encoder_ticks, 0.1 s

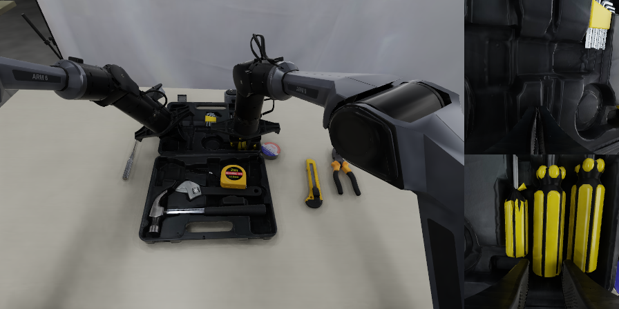R joints 21 135 -106 -3 59 26, 440 -71 31, 15 1 -99, 4 -100 0, 25. L joints -17 126 -85 -39 38 5, 458 91 39, 26 -47 -85, 7 -86 50, 0. Camera 17 -23 472, 66 -3 -75, 0 -100 4
2283,3579,846,2014,2719,2346,25,1852,3482,1083,1610,2479,2107,0

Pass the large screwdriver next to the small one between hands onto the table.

2284,3586,858,2013,2703,2347,24,1851,3496,1120,1576,2443,2151,0
